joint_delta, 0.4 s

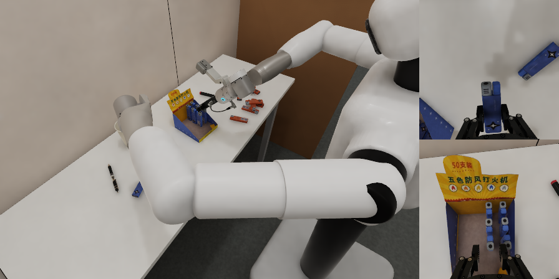R joints 90 18 -103 -85 129 1 -64, 576 -22 121, 69 1 -73, -2 -100 -4, 29. L joints -98 41 105 -62 90 -68 15, 538 273 100, 10 -21 -97, 44 89 -14, 25. Camera 64 535 750, 44 -51 -74, -77 -64 -1

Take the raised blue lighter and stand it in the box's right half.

R489556521390466382496501 L475503527472021542127475
